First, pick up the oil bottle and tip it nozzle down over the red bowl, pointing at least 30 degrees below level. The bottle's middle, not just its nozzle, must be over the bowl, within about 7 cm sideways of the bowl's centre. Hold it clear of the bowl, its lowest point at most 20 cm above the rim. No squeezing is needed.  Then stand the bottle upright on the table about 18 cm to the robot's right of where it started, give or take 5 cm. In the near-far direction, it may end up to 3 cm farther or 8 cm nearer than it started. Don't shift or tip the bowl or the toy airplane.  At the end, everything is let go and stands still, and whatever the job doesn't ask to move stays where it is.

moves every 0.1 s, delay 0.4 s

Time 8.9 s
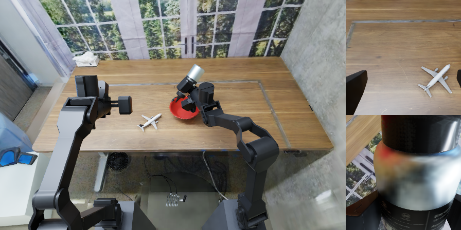C553 R512652413463513592438423486050 L441632365499562579600502500086

R524501490487510537500
R532500487487512539500
R537499484487514541500
R543501481489515541500
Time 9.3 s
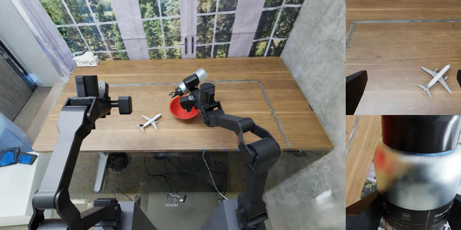C553 R514651412464511593478402503050 L441632365499562579600502500086

R546500480490517542500
R549501478492517541500
R552501477494518540500
R554502476496519538500
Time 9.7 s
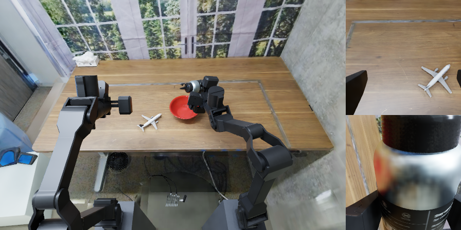C553 R528649406478511597536408518050 L441632365499562579600502500086

R554502475497519537500
R554505475499519533500
R554506475500519530500
R553507476501517525500
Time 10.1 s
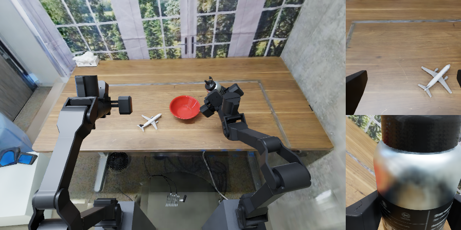C553 R549648397498512599582443509050 L441632365499562579600502500086

R552508477502516521500
R549512477501514514500
R546515478500513510500
R541519481500510505500
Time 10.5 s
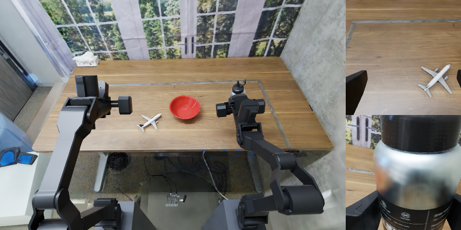C553 R572650387519515597597483483050 L441632365499562579600502500086

R538520483500508502500
R530525486499506500500
R523529489499505500500
R514529493
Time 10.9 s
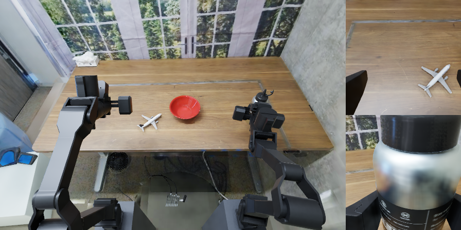C553 R591655379534518592594497466050 L441632365499562579600502500086

R510528495
R505524497
R502522498
R501517499
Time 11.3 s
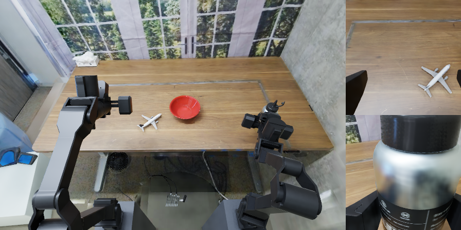C553 R601666374540519589591498459050 L441632365499562579600502500086

R501515499
R501509500
R500505500
R500502500
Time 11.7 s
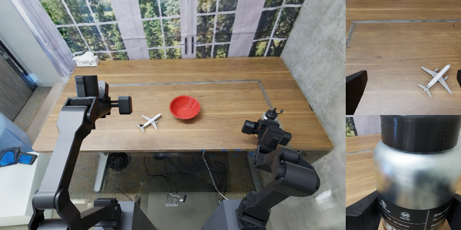C553 R602675373540519590591498460050 L441632365499562579600502500086

hold
hold
hold
R499501499500500500536
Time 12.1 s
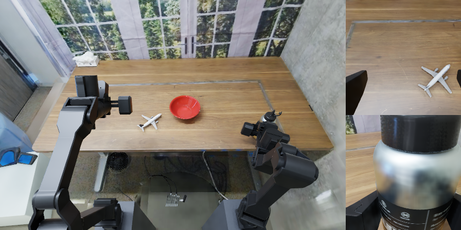C553 R602677373540518590591498460050 L441632365499562579600502500086

R499502499499500500536
R500501499499500500523
hold
R498497493
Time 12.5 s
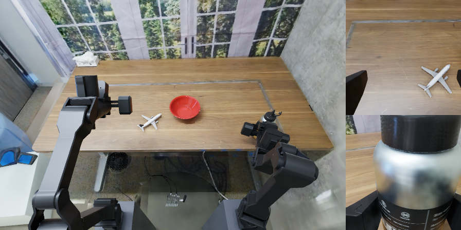C553 R602677373540519590591498460062 L441632365499562579600502500086

R495495486
R490492475
R486489467
R485487463
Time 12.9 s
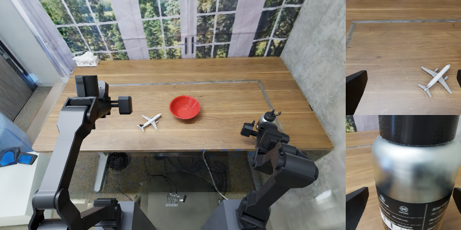C553 R601677372540519590591497460085 L441632365499562579600502500086

R485484463
R490486472
R493489480
R497493491
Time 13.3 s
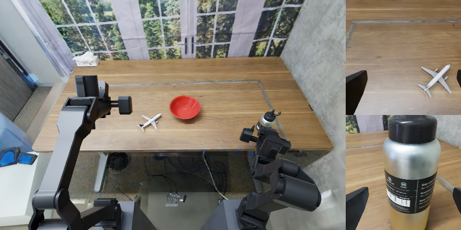C553 R596673360540519590592497460085 L441632365499562579600502500086

R499498497
hold
hold
hold
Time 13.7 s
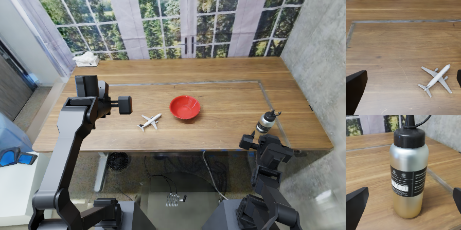C553 R593669352539520590592497460085 L441632365499562579600502500086

hold
hold
hold
hold
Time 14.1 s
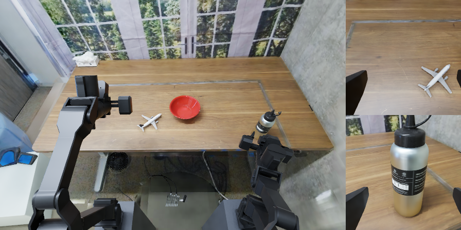C553 R593668352540519590592497460085 L441632365499562579600502500086

hold
hold
hold
hold
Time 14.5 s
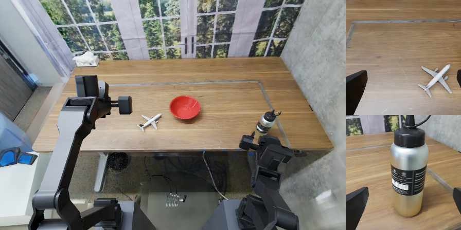C553 R593669352540519590592497460085 L441632365499562579600502500086

hold
hold
hold
hold
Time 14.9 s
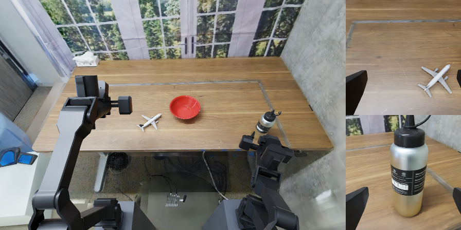C553 R593668352540519590592497460085 L441632365499562579600502500086

done
